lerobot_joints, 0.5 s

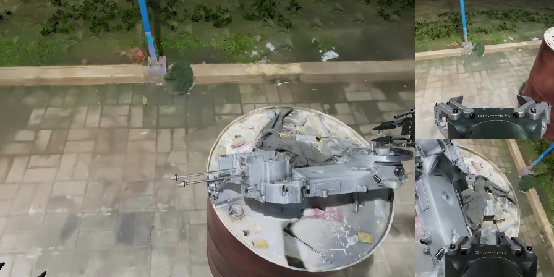R joints -149 4 134 104 22 -30 -77, 438 -439 223, 50 27 -82, 83 -43 36, 28. L joints 142 -52 -112 -121 -53 35 51, 303 463 140, 74 -31 -59, -38 -93 2, 102. Camera 82 87 834, 57 -12 -81, -20 -98 0
{"right_j1.pos": -149.2, "right_j2.pos": 4.4, "right_j3.pos": 134.1, "right_j4.pos": 104.0, "right_j5.pos": 21.9, "right_j6.pos": -30.2, "right_j7.pos": -76.5, "right_grip.pos": 28, "left_j1.pos": 142.4, "left_j2.pos": -52.0, "left_j3.pos": -112.2, "left_j4.pos": -120.7, "left_j5.pos": -52.8, "left_j6.pos": 34.8, "left_j7.pos": 51.4, "left_grip.pos": 100}

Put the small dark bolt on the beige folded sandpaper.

{"right_j1.pos": -149.3, "right_j2.pos": -9.1, "right_j3.pos": 134.2, "right_j4.pos": 101.5, "right_j5.pos": 14.5, "right_j6.pos": -34.1, "right_j7.pos": -80.0, "right_grip.pos": 27, "left_j1.pos": 142.4, "left_j2.pos": -52.0, "left_j3.pos": -112.2, "left_j4.pos": -120.7, "left_j5.pos": -52.8, "left_j6.pos": 34.8, "left_j7.pos": 51.4, "left_grip.pos": 100}
